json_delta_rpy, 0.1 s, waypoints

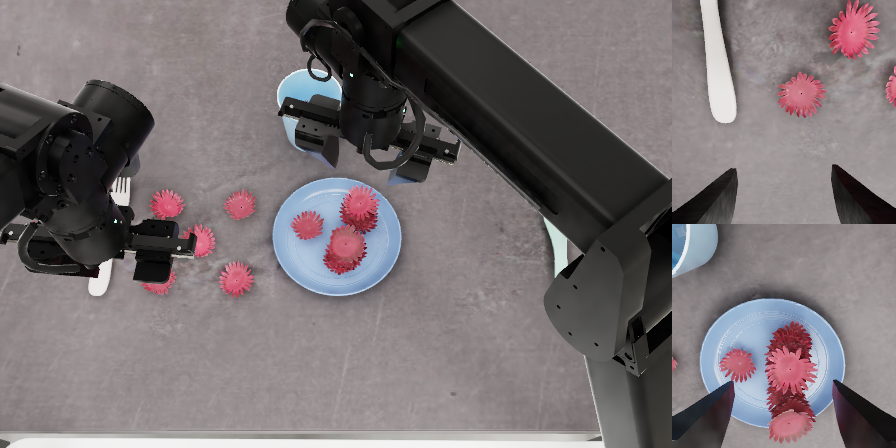R 339 -35 116, 1 1 -100, -30 -95 -1, 57. L 231 207 92, -2 0 -100, -8 -100 0, 54. Camera -5 6 730, 42 -2 -91, 0 -100 2

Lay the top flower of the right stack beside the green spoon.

{"right": {"position": {"x": -1.5, "y": -2.2, "z": -3.4}, "rotation": {"roll": -0.9, "pitch": 1.1, "yaw": 0.0}}, "left": {"position": {"x": -2.4, "y": 2.5, "z": 2.2}, "rotation": {"roll": -0.5, "pitch": -0.6, "yaw": -9.6}}}
